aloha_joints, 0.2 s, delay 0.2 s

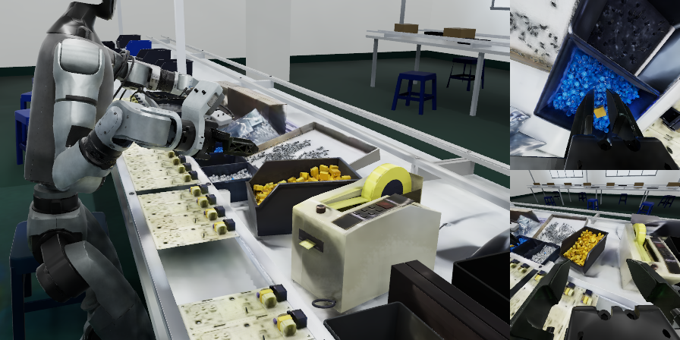R joints -7 -21 -58 -36 6 54 80, 238 -271 234, 87 40 -30, 41 -91 -4, 82. L joints -60 59 -50 40 -9 27 -65, 311 278 55, 9 -19 -98, -85 -53 2, 17. Camera 20 -1056 467, 29 90 -33, 95 -31 0
[-1.048, 1.035, -0.880, 0.701, -0.165, 0.464, -1.140, 0.20, -0.131, -0.369, -1.005, -0.628, 0.103, 0.934, 1.391, 1.00]

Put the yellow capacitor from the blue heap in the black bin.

[-1.050, 1.028, -0.881, 0.724, -0.164, 0.451, -1.142, 0.20, -0.131, -0.369, -1.005, -0.628, 0.103, 0.934, 1.391, 1.00]
